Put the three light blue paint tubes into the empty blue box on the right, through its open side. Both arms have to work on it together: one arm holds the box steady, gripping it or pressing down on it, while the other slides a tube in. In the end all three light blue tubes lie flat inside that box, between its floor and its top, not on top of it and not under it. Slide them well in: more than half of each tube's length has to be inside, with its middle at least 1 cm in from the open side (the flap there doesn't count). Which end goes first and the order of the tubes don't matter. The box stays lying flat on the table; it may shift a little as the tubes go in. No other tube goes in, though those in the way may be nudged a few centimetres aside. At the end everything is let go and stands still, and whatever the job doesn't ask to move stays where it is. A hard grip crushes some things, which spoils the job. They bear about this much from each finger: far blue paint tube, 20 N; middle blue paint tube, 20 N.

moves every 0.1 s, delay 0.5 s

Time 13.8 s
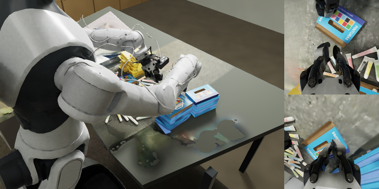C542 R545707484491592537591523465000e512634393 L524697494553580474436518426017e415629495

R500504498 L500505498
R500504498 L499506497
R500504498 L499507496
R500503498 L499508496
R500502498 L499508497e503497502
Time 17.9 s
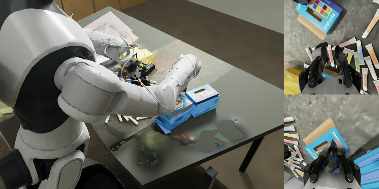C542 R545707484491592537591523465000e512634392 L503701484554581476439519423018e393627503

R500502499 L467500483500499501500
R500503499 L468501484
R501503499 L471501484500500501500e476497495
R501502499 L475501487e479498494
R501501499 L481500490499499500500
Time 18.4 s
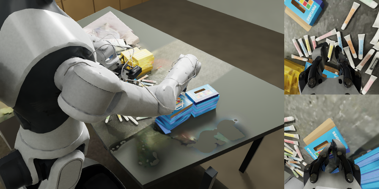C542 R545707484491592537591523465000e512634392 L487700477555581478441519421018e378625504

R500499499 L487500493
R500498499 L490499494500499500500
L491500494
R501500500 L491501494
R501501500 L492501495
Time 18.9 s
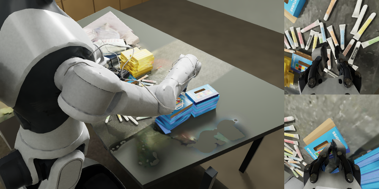C542 R545707484491593537591523465000e512634392 L473701471554582479442518420018e367622503

R501502500 L493500495
R501502500 L493500495
R501501500 L492501495
R501500500 L495501496
R501499500 L498500497
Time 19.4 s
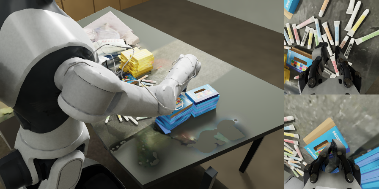C542 R544707483491593537591523465000e512634392 L469701469554582480443518420018e363620502

R501498500 L499499498
hold
R501500500
hold
R501502500
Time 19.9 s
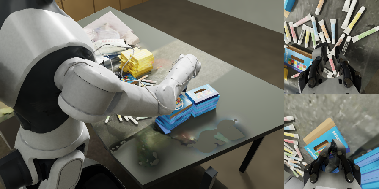C542 R544707483491593537591523465000e512634392 L467701468554582480443518420018e362620502

R501502500
hold
R500501500
R500500500 L508502494501499500495
L516504489502499499495
L520504484502500498500
L519505487502499499500
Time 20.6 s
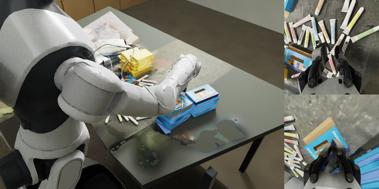C542 R545707483491593537591523465000e512634392 L467701468554582481443519420017e363621501

L516504488502499499500
R500501500 L514503492
L510502495501500499500
R500502500 L508502497
R500502500 L507504497
L507504498
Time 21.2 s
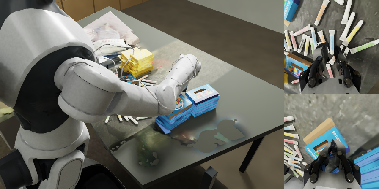C542 R545707483491593537591523465000e512634392 L476703460556581484445522420014e369627499

R500500500 L506503499502500500500
R500499500 L506503499
R500498500 L506503497
L504502500
R500500500 L502501501
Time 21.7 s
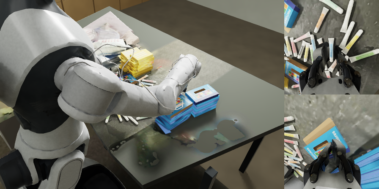C542 R545707483491593537591523465000e512634392 L479704458557580484445523420014e372631498

R500501500 L502501502
R500502500 L501500502
R500502500 L501500503
L501500503
R500501500
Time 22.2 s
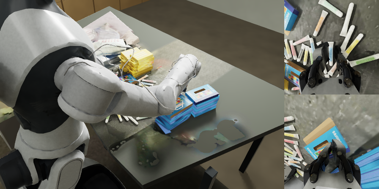C542 R545707483491593537591523465000e512634392 L481705456557581485445524420014e374632497

R500500500
R500499500
R500499500 L500503500
L500505500
L500506499
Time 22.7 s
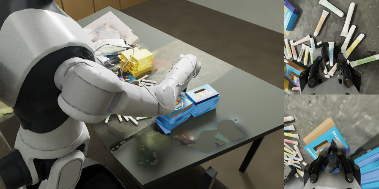C542 R545707483491593537591523465000e512634392 L481705457557581485445525420014e375633497

R500501500 L500506498
L499505498
R500502500 L499504498
R500503500 L499504498
R500502500 L499503497
R500500499 L499503498
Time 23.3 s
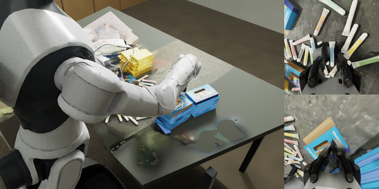C542 R545707483491593537591523465000e512634392 L481707458557581486445525420014e375633497

R500499499 L499503498
R500500500 L499503498
R500501500 L499503497
R500502500 L499503498
R500502500 L499504498
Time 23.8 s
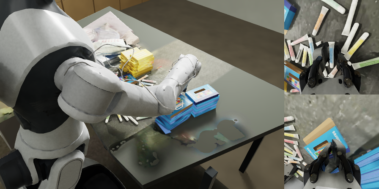C542 R545707483491593537591523465000e512634392 L481708458557581486445525420014e375633497

L500500500
R501501500 L500500500
R500500500
R500499500
hold
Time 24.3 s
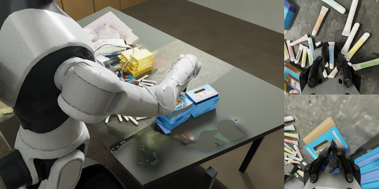C542 R545707483491593537591523465000e512634392 L482709458558580486445525420013e375633496

R500500500
R500502500
R500502500 L500500500500500500495
R500503500 L500500500500500499495
R500502500
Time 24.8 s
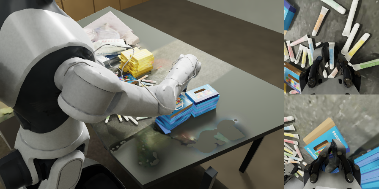C542 R545707483491593537591523465000e512634392 L482709458557581485445525420013e375634496

R500500500
R500499499
hold
R500501500 L506499496
R500502500 L511498491
R500502500 L519498487
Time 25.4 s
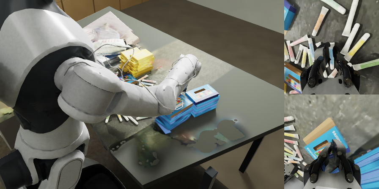C542 R545707483491593537591523465000e512634392 L482709458558580485445525420007e376634496

L523499485
R501501500 L521499487
R501500500 L517499490
R500499500 L509500495501500500508
L504499498501500500508
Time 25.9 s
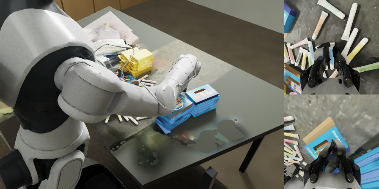C542 R545707483491593537591523465000e512634392 L486709454558580485445525420007e379636495

L501500501500500501505
R500501500
R500502500
R500502500
R500502500 L495499504
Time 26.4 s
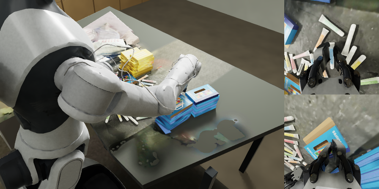C542 R545707483491593537591523465000e512634392 L492709450558580486445525420013e385639492

L488499508
R500501500 L485500510
R500500500 L485500508
R500499500 L487500507
L489499505
L494499502e491500498
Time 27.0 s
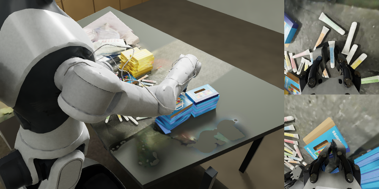C542 R545707483491593537591523465000e512634392 L489709453557581486445525420014e383638494

R500501500 L495500501e492501498
R500502500 L495500502
R500503500 L494500503
R500503500 L494500503
R500502500 L493500503
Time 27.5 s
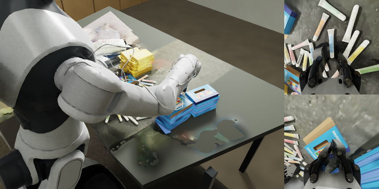C542 R545707483491593537591523465000e512634392 L484709456557581486445525420014e378635495

R500500500 L495500502
R500499499 L498500501
hold
R500500500
R500502500
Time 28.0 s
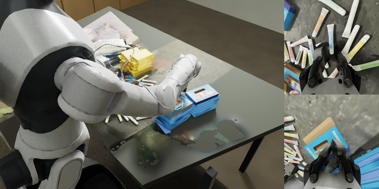C542 R545707483491593537591523465000e512634392 L482709458557581486445525420014e375635495

R500502500
hold
hold
R501501500 L499500500500500500495
R501500500 L499500500500500500495
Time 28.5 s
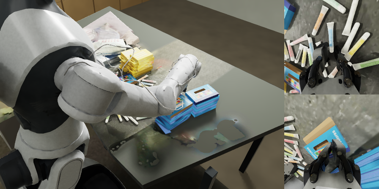C542 R545707483491593537591523465000e512634392 L481709458557581486445525420014e374634496

R500499500 L499500500500500499494
hold
R500500500
R500501500
R500502500
R500503500 L500500500500500500506
R500503500
R500501500
